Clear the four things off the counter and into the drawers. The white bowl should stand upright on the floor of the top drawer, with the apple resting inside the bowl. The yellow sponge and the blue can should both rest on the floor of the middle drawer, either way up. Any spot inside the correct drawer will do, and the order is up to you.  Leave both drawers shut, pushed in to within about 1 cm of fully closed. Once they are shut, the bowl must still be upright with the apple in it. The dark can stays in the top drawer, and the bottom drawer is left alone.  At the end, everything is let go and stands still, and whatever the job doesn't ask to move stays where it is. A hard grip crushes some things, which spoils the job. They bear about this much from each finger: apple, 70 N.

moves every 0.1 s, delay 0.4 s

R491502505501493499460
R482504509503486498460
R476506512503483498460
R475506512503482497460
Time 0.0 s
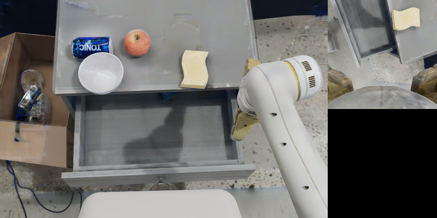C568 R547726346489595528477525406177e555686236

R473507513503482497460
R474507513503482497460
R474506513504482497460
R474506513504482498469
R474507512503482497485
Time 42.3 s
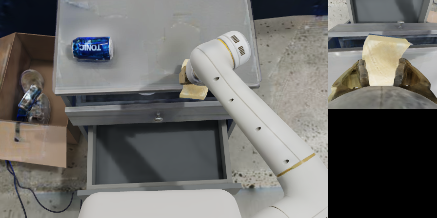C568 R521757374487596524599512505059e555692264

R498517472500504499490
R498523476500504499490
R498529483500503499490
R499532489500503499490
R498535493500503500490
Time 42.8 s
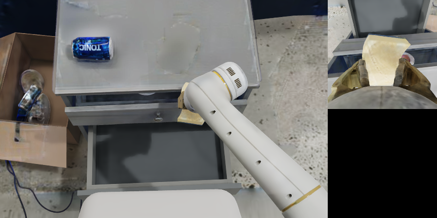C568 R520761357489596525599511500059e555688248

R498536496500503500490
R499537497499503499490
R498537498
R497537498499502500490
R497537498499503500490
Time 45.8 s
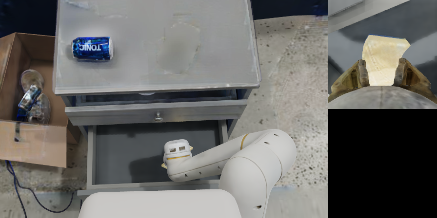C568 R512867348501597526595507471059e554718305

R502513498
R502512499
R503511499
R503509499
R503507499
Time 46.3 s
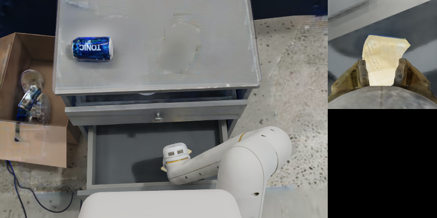C568 R511874348500596526595508471059e554725310

R503507499
R503507499
R502507498
R502506499
R502504499
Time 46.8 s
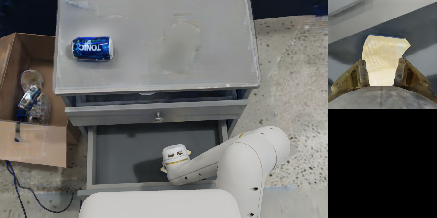C568 R511878348500596526595508471059e554728313

R503502499
R503502499
R503502499
R502501499
hold
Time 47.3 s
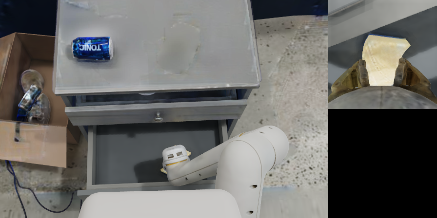C568 R511881348500597526595508471059e554730314

hold
hold
R501500500500500500534
R501500500500500500534
R500500500500500500524
R500500500500500500505
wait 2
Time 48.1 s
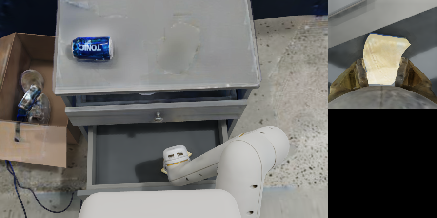C568 R512881348501597526595507470077e555730314

hold
R499485496
R499470492
R492452497502494499509
R486443501503488498509
R480440507504484497500
R479440508504483497500
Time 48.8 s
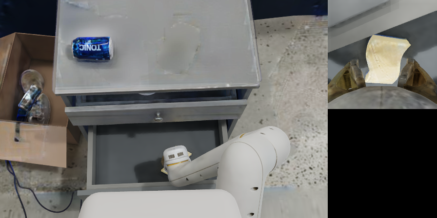C568 R512876345501597525595507470092e554725310

R478440509504482497500
R480441509504483497500
R479441509504483497500
R479440509505483497500
R479440509505483497500
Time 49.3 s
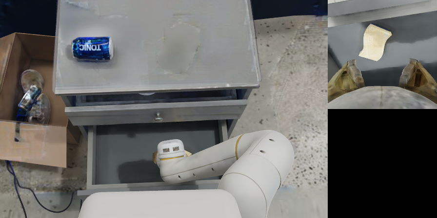C568 R504851345499596527600503494100e549706294

R479441508504483497500
R479441507504483498500
R479441507504484498500
R480441507504484497500
R479442506503483497500
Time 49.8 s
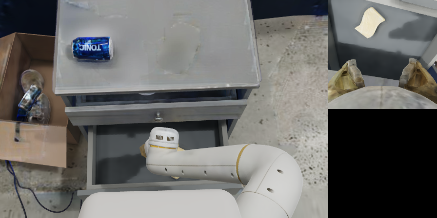C568 R494822347495595531596496527100e547693274

R479443507503483497500
R478443508504483498500
R478445511503483498500
R478447514503483497500
R477451520503482497500
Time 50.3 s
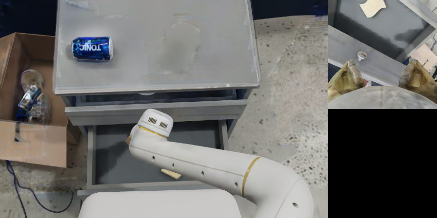C568 R484793350491594533582488557100e548688262

R476455524503482497500
R476462529502482497500
R476465533502482497500
R480473533502485498500
R482480530501487498500
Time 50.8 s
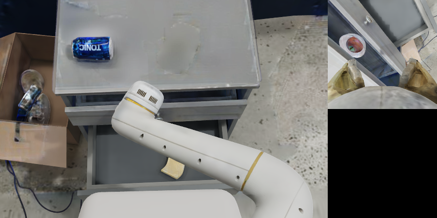C568 R473766357485593534557480579100e547688263

R484485529501489498500
R484487530501489499500
R486489530501489498500
R486491530501491498500
R490496518500495499500
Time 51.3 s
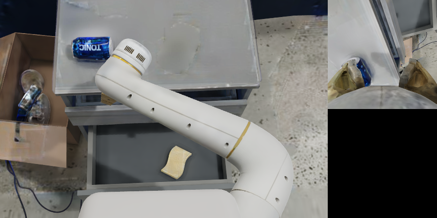C568 R463750372480592533531474592100e541691278

R492496516500495499500
R492493518501493499500
R491495517501494499500
R494498512500497499500
R495498510500497500500
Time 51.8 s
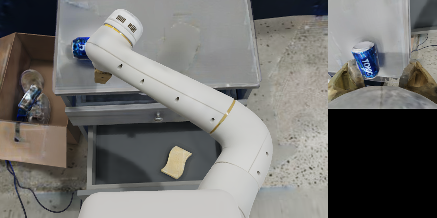C568 R457744385478593531514472595100e534695292

R495498509500497500500
R496498508500497499500
R495499506
R496499505500498500500
R497499505
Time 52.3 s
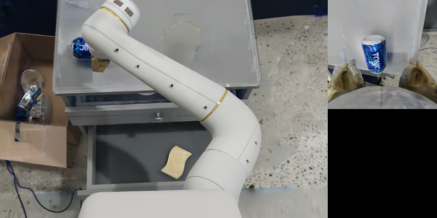C568 R454742391477592530507471595100e530697298

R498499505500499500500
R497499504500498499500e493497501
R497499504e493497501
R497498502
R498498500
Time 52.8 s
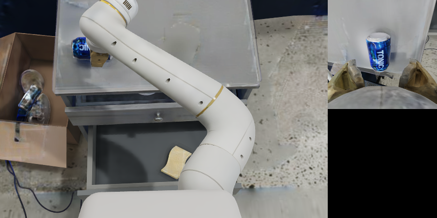C568 R453741394476592530504470595100e527699301

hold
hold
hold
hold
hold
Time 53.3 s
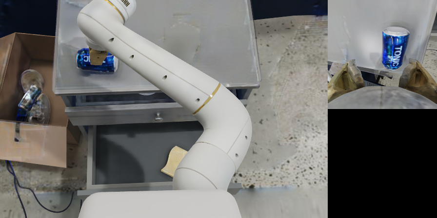C568 R452741395476593529502470595100e525698302

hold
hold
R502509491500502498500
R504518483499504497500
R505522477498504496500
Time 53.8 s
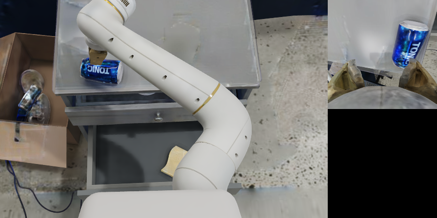C568 R452741395476593529502470595100e525698301

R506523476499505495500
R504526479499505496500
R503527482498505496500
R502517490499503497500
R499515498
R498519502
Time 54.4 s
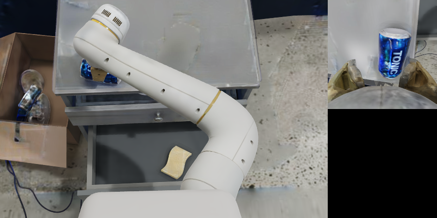C568 R454751386485595529508472596100e528696296

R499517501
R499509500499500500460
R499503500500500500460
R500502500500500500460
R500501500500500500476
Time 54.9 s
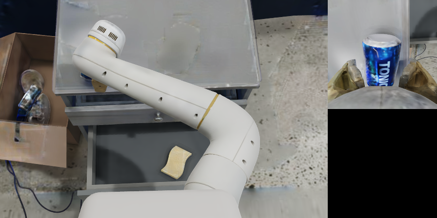C568 R455761384489595529510472595100e529695295

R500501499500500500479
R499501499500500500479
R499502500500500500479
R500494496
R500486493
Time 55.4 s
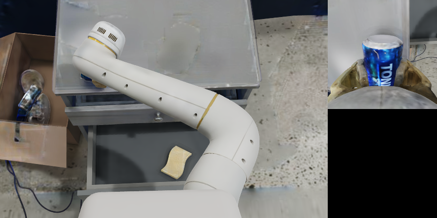C568 R455762384489595529510472596064e529695295

R500480493
R498479493
R499487496
R499494499
R499498500
R499498500
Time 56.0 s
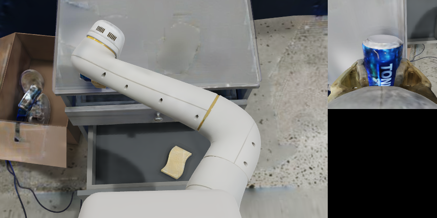C568 R455757381490595528510473596064e530695294

hold
hold
hold
hold
hold
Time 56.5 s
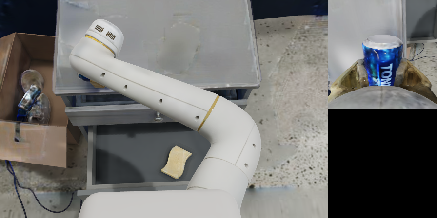C568 R454755381489595529510472596064e530694293

R503501488500503500490
R505501476500506500490
R506502469500507500490
R507504467500507500490
R507507467500508500490
R508509468501509500490
R508513470501509500490
R508516472501509500490
R508521474500508500490
